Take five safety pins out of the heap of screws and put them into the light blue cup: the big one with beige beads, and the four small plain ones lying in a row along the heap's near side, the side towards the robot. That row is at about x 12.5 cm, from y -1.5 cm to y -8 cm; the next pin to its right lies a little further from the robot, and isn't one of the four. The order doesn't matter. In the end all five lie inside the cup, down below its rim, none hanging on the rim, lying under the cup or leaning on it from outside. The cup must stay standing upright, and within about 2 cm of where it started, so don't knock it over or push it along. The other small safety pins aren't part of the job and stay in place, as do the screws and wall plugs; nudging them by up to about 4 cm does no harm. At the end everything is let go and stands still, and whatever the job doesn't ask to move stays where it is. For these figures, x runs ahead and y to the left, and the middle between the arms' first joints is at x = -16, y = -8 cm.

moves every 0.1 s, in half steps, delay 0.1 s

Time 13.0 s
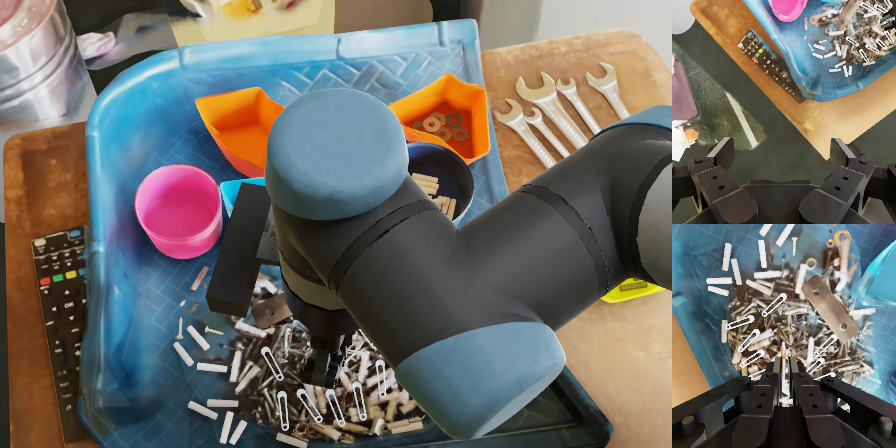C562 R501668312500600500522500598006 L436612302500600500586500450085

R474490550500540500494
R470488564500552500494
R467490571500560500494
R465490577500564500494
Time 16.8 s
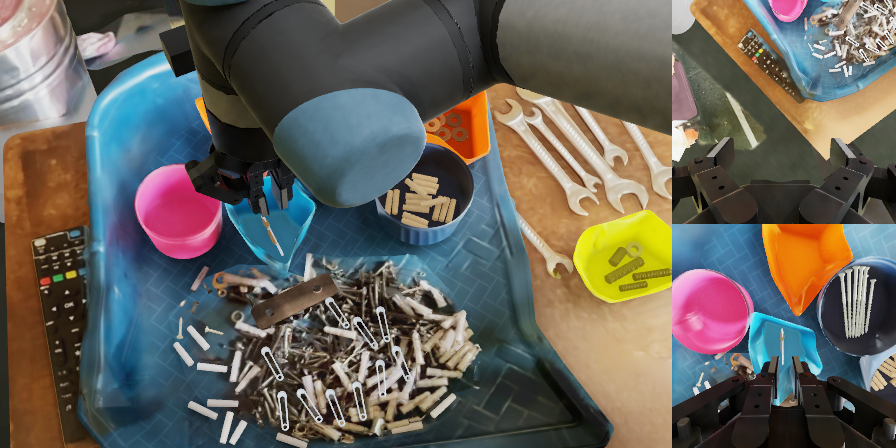C562 R486665344500600500590500543013 L436612302500600500586500450085

R500496500
R500496500
hold
hold
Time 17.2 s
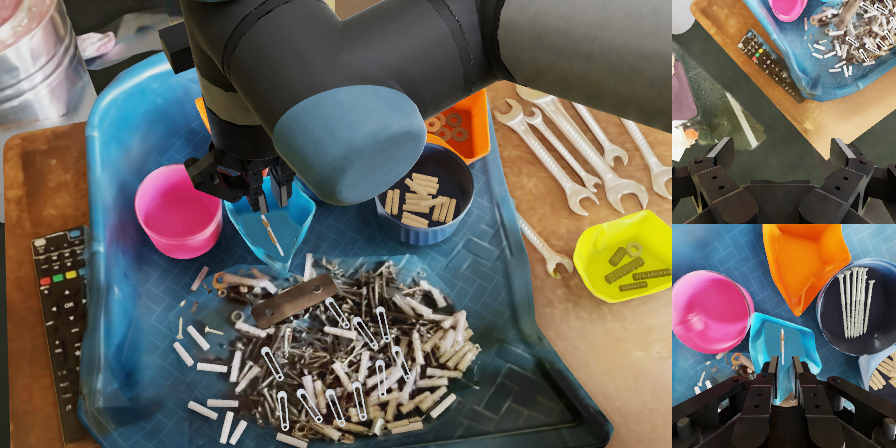C562 R486664345500600500590500543013 L436612302500600500586500450085

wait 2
R500500487
R497504453500508500500
R496510406500518500500
R498518366500528500500
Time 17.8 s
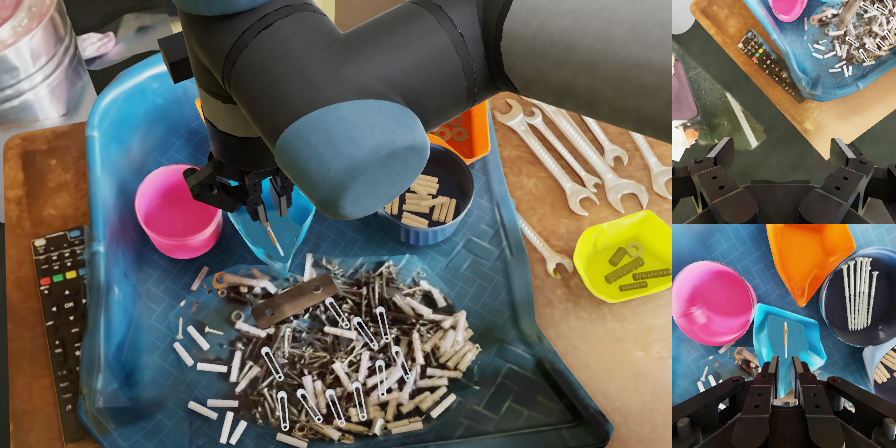C562 R486664340500600500591500541013 L436612302500600500586500450085

R503522343500532500500
R512524337500532500500
R520522348500530500500
R523520377500524500500
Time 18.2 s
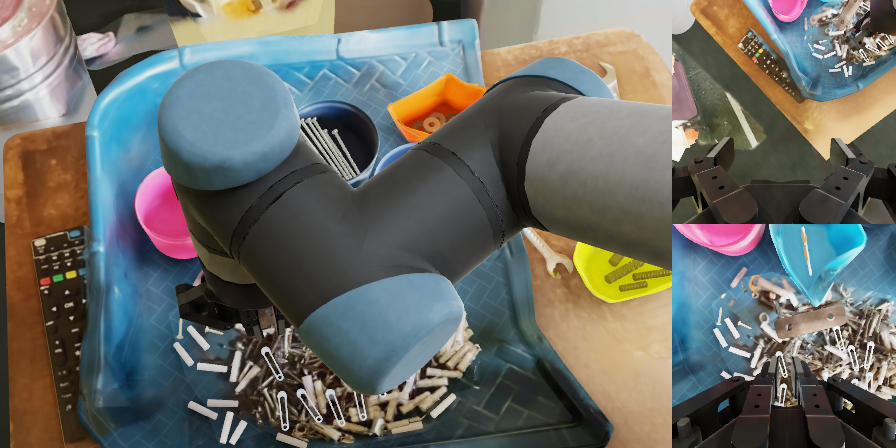C562 R487668312500600500598500522013 L436612302500600500586500450085

R517514421500516500500
R508508465500506500500
R501504490
hold
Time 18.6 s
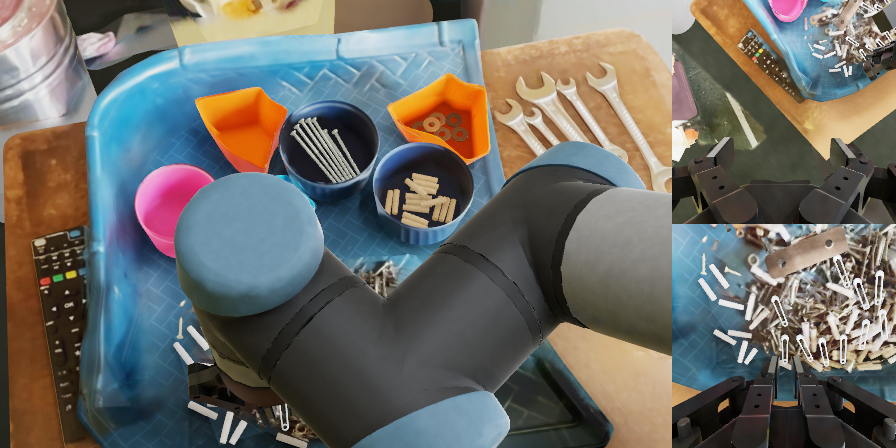C562 R490670299500600500599500513013 L436612302500600500586500450085

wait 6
R500518500
R499550502
R500562500
R500542500
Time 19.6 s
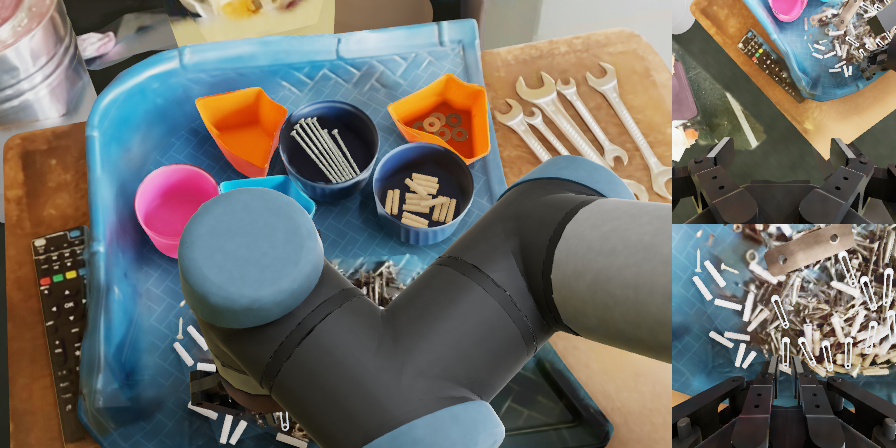C562 R490675299500600500599500513013 L436612302500600500586500450085

R500512500
hold
hold
hold
R499500502500500500487
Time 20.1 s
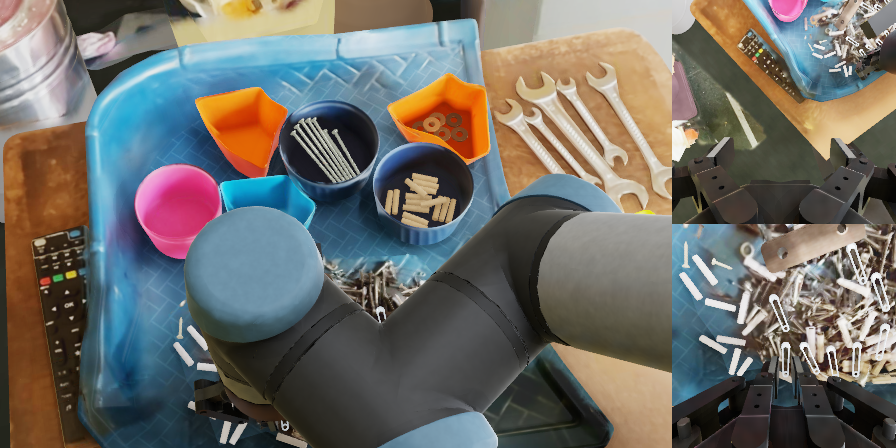C562 R490679299500600500599500513013 L436612302500600500586500450085

R500500500500500500487
R500500500500500500488
R500500500500500500494
R500500500500500500494
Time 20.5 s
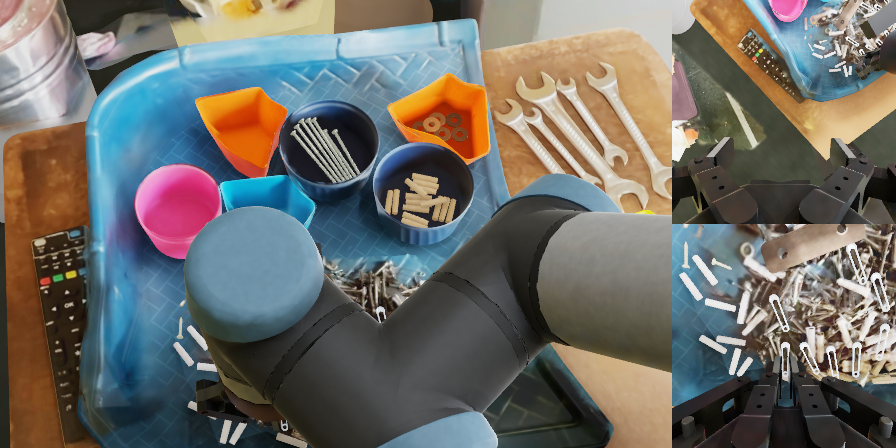C562 R490679299500600500599500513006 L436612302500600500586500450085

R500500500500500500494
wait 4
R500494500
R500488500
R499476502
R499470502
R499464502
R499464502
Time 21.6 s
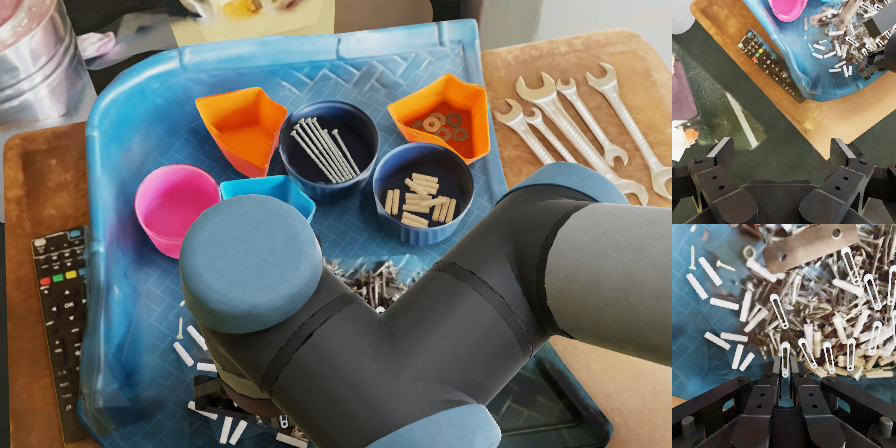C562 R490675299500600500599500513006 L436612302500600500586500450085

R499466502
R499480502
R499490502
R499496504
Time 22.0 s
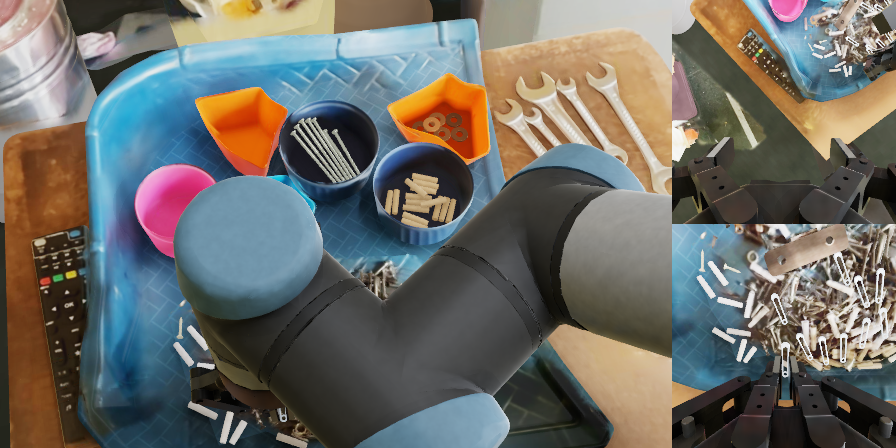C562 R490670299500600500599500513006 L436612302500600500586500450085

R499496502
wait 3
R493496527
R479486592
R470476672
R476472722
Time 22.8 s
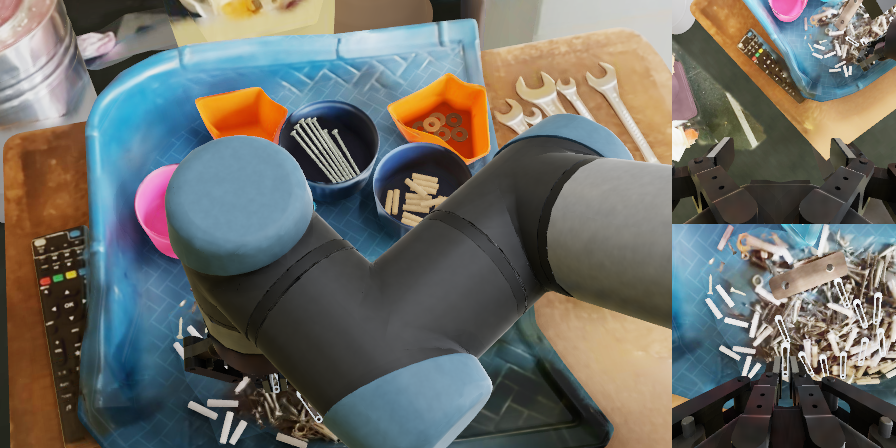C562 R488668309500600500599500513006 L436612302500600500586500450085

R493478718
R505488658
R506498574
R502502518
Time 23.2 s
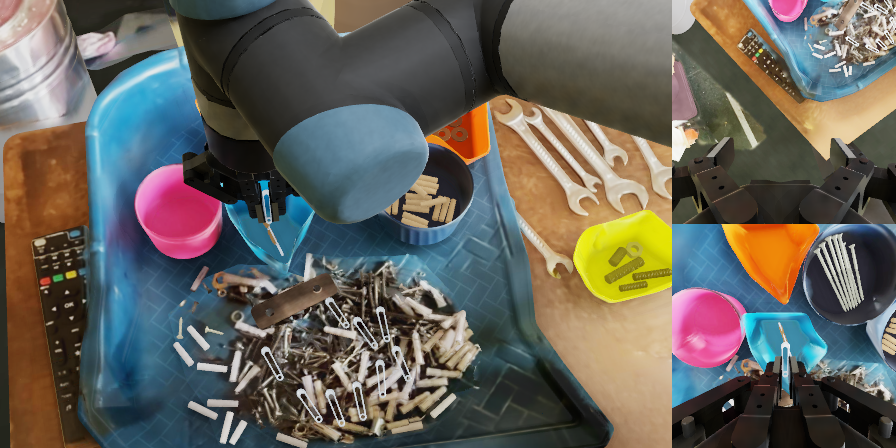C562 R486664343500600500599500513006 L436612302500600500586500450085

hold
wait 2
R500514500
R500526500
R500534500
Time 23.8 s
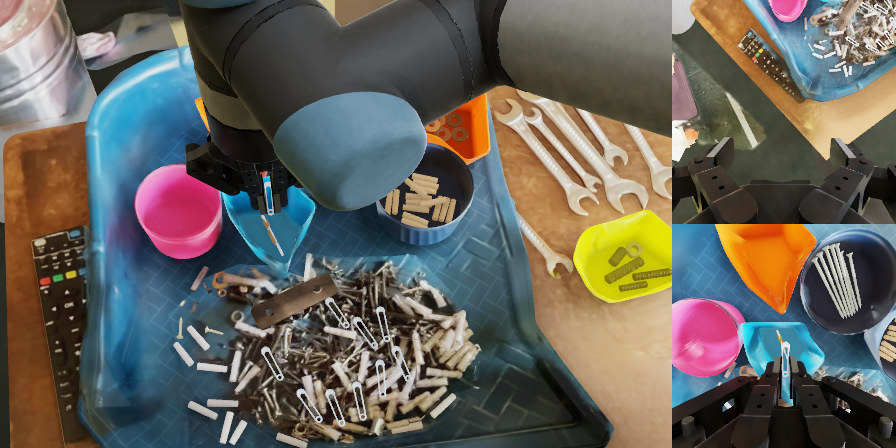C562 R486665344500600500599500513006 L436612302500600500586500450085

R500534500
R500534500
R501534498
R501524498
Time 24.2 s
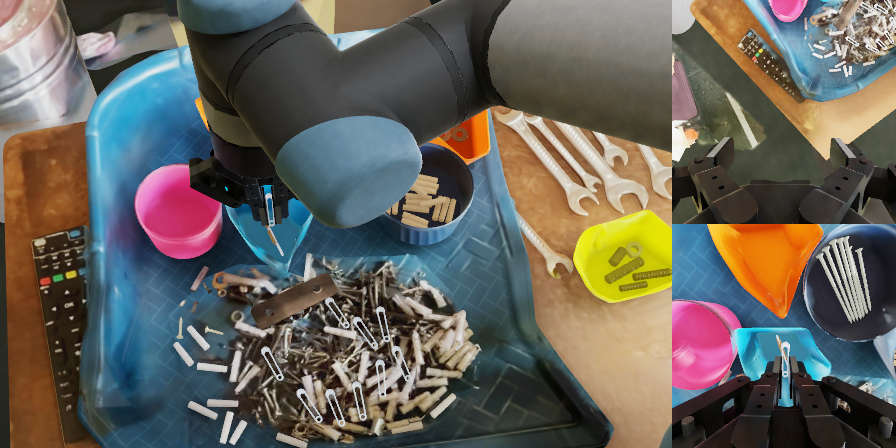C562 R486671344500600500599500513006 L436612302500600500586500450085

R501518498
R501514498
R501512498500500500514
R501508498500500500507
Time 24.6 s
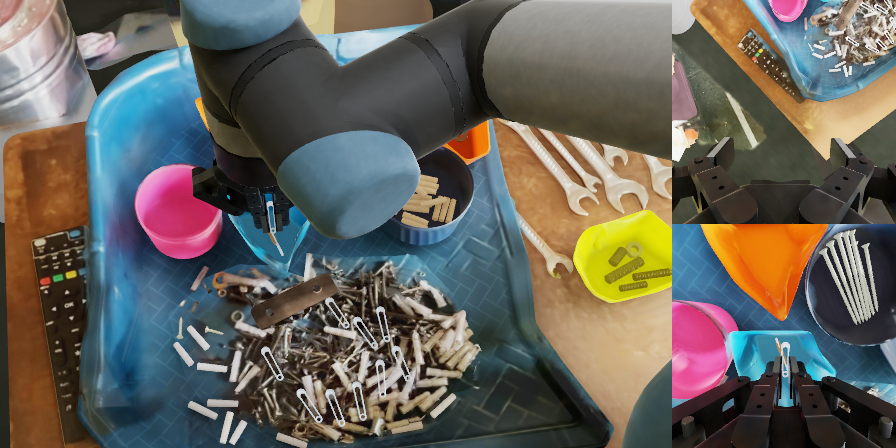C562 R486674344500600500599500513006 L436612302500600500586500450085

R501500498500500500507
R501496498
R501482498
R500472500
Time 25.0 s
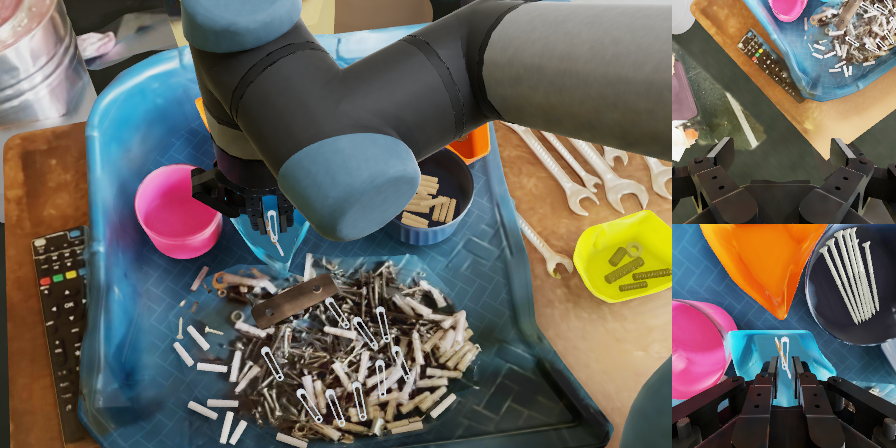C562 R486674344500600500599500513013 L436612302500600500586500450085

R499476502
R497476501
R497472501
R499462502
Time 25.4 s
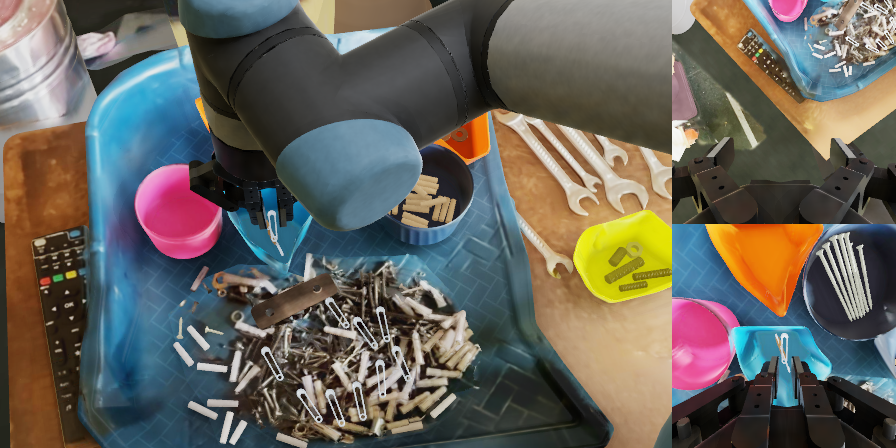C562 R486671344500600500599500513013 L436612302500600500586500450085

R499462502
R499470502
R499482502
R499490502
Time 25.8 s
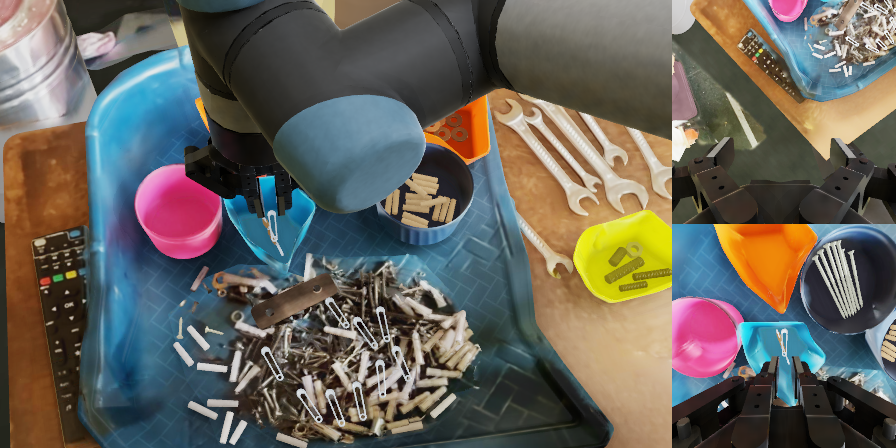C562 R486666344500600500599500513013 L436612302500600500586500450085

R499494502
R499494502
R499494502
R499496502
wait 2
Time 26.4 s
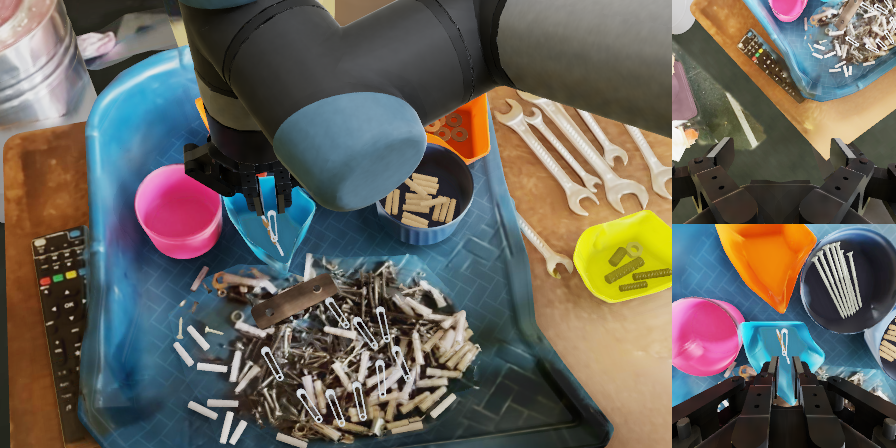C562 R486665344500600500599500513013 L436612302500600500586500450085

hold
R500500475500494500500
R507506412500476500500
R522516338500454500500
R537524293500440500500
R547528301500442500500
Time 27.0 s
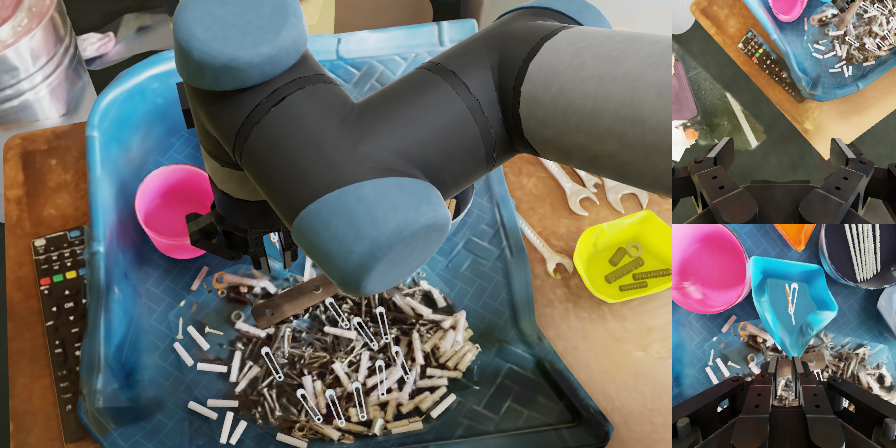C562 R489667325500600500595500531013 L436612302500600500586500450085

R539522357500458500500
R522512431500480500500
R505504480
R501504498
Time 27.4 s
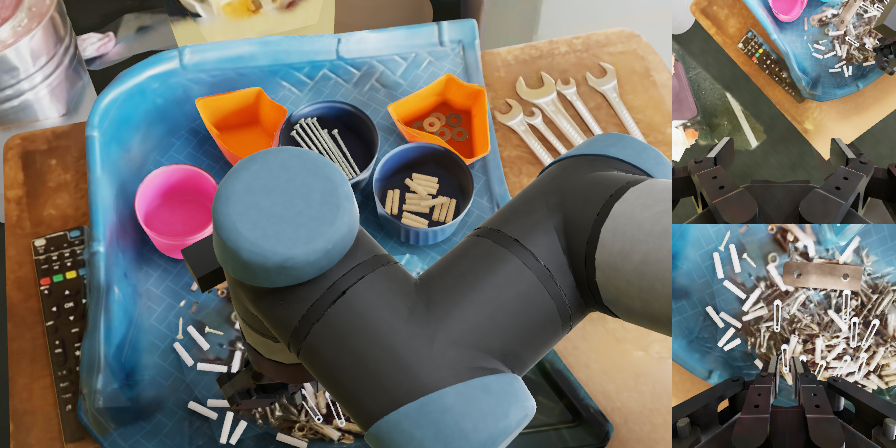C562 R495670303500600500585500552013 L436612302500600500586500450085

R501504498
R501504498
R501502496
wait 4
R501520498
R501554496
R504566495
R503542497
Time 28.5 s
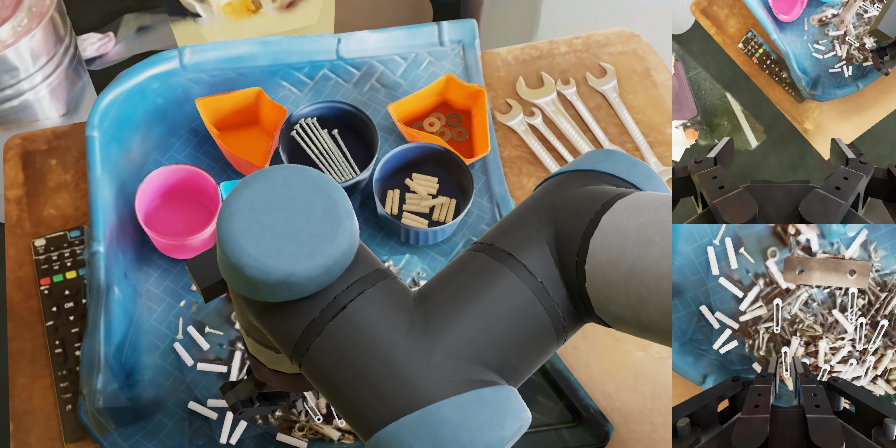C562 R495675302500600500585500552013 L436612302500600500586500450085

R501512498
hold
hold
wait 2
R500500500500500500487
